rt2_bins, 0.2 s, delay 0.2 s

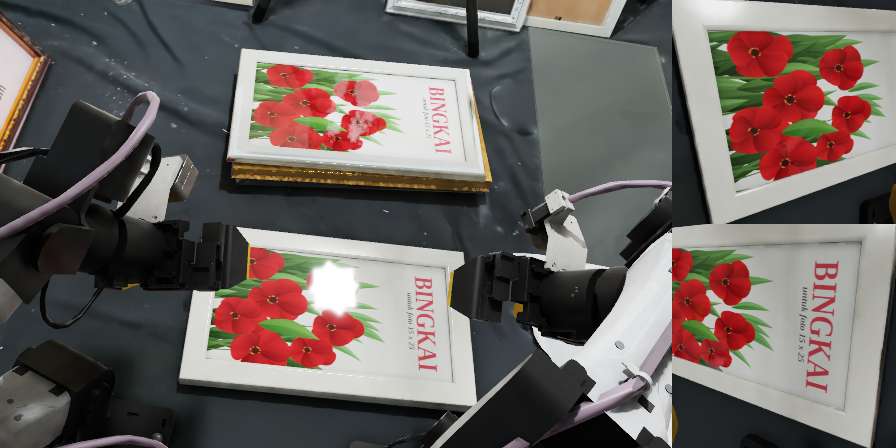R 170 -218 159, 26 50 -83, 17 -87 -47, 94. L 150 99 157, 34 -43 -84, -1 -89 45, 94. Camera -116 -25 730, 52 -2 -86, 14 -98 11

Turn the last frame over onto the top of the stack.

0 117 129 103 134 136 117 0 121 127 101 121 136 141 0
